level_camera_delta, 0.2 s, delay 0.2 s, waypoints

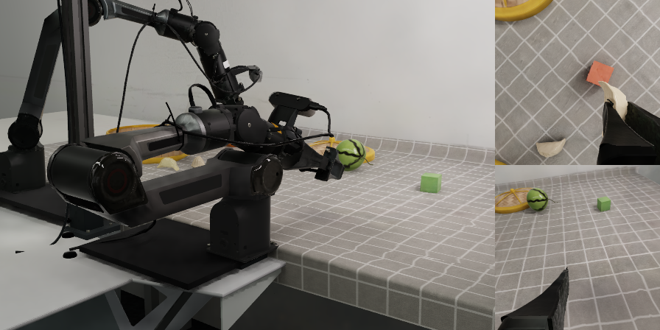R 114 232 1045, 61 43 67, 71 8 -70, 100. L -17 223 1400, 35 93 8, 9 6 -99, 15. Camera 336, 0 22 98, 100 0 0

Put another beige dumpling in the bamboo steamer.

R500500500500500500500 L457500554500475499495
